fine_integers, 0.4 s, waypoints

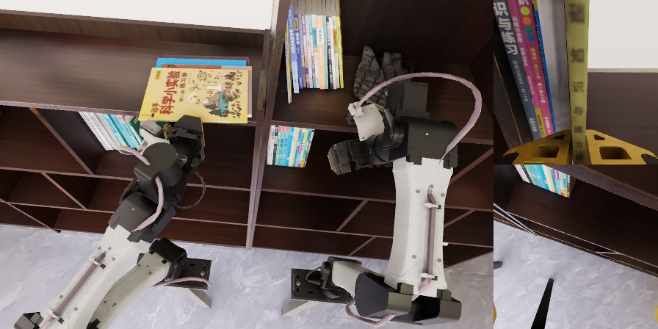R 244 -221 396, 46 5 -89, 34 -93 12, 94. L 264 152 446, 99 -11 -3, 3 -1 100, 5. Camera -138 11 950, 51 3 -86, 9 -100 2
24425,-22051,39629,29611,5687,7415,9400,26393,15234,44611,12820,11448,11220,538

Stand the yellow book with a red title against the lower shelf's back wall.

19261,-17062,40141,24214,15077,7881,9400,22814,15184,48985,10782,10586,11203,0
